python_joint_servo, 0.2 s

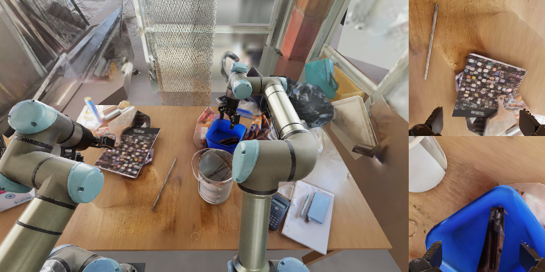R joints 90 -56 59 -84 -84 60, 683 -141 222, -16 11 -98, 85 52 -8, 87. L joints 73 -126 113 -103 -82 -16, 374 368 404, 45 2 -89, -2 100 1, 88. Camera -83 0 976, 67 -2 -74, -1 -100 2
right.servo_j([1.573, -0.978, 1.023, -1.458, -1.467, 1.040])
right.gripper.move(0.087)
left.servo_j([1.272, -2.196, 1.965, -1.796, -1.432, -0.272])
left.gripper.move(0.088)

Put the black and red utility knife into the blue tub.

right.servo_j([1.572, -0.973, 1.011, -1.448, -1.468, 1.032])
